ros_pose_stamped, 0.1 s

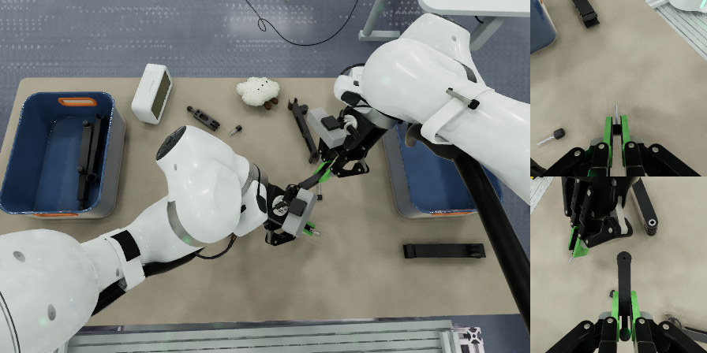R 527 -147 81, -41 44 -80, 86 47 -18, 14. L 418 -108 49, -25 -70 -67, -90 42 -10, 12. Camera 300 3 717, 33 -4 -94, -2 -100 3
right_pose: {position: {x: 0.5275, y: -0.1471, z: 0.0808}, orientation: {x: -0.508, y: -0.802, z: -0.081, w: 0.304}}
right_gripper: {position: 0.0143}
left_pose: {position: {x: 0.4177, y: -0.1082, z: 0.0487}, orientation: {x: 0.474, y: -0.781, z: 0.255, w: 0.316}}
left_gripper: {position: 0.0122}

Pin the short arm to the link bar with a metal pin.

right_pose: {position: {x: 0.5526, y: -0.0996, z: 0.0532}, orientation: {x: -0.407, y: -0.849, z: -0.116, w: 0.317}}
right_gripper: {position: 0.0000}
left_pose: {position: {x: 0.4318, y: -0.0836, z: 0.0626}, orientation: {x: 0.448, y: -0.852, z: 0.197, w: 0.185}}
left_gripper: {position: 0.0000}
